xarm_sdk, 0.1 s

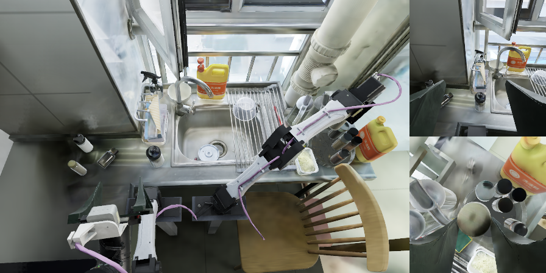R 303 -636 231, 45 -62 -64, -81 -58 0, 45. L -38 131 459, 98 11 18, 11 -99 0, 87. Camera -193 -47 962, 48 -3 -88, -3 -100 2
right.set_servo_cartesian([302.7, -635.8, 231.1, -179.7, -49.9, -54.8])
right.set_gripper_position(438)
left.set_servo_cartesian([-37.7, 131.0, 458.9, -0.6, -79.6, -173.3])
left.set_gripper_position(849)

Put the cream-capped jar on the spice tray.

right.set_servo_cartesian([300.0, -627.4, 206.9, -179.6, -49.3, -55.3])
right.set_gripper_position(0)
left.set_gripper_position(850)
